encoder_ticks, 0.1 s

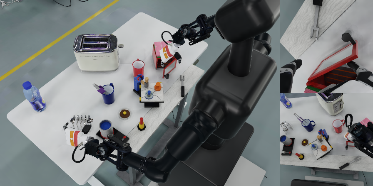R joints 74 -43 -5 93 -100 32 -7, 377 -224 102, -23 -25 -94, 66 67 -34, 78, tips -15 82 203, -18 182 213, -23 117 143, -43 121 142, -62 127 142. L joints -10 20 -91 -67 88 -3 9, 499 400 125, 59 -69 -42, 76 65 0, 88, tips -1 93 182, 5 204 188, 14 135 130, 34 139 128, 53 146 127. Camera -84 644 1135, 37 -46 -81, -78 -63 0
2886,1564,1990,3103,911,2410,1970,78,-15,82,203,-18,182,213,-23,117,143,-43,121,142,-62,127,142,1930,2271,1015,1287,3048,2011,2156,88,-1,93,182,5,204,188,14,135,130,34,139,128,53,146,127

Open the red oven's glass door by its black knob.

2869,1528,1992,3186,927,2412,1914,85,-15,82,203,-18,182,213,-23,117,143,-43,121,142,-62,127,142,1930,2271,1015,1287,3048,2011,2156,95,-1,94,182,5,204,188,14,135,130,34,139,128,53,146,127
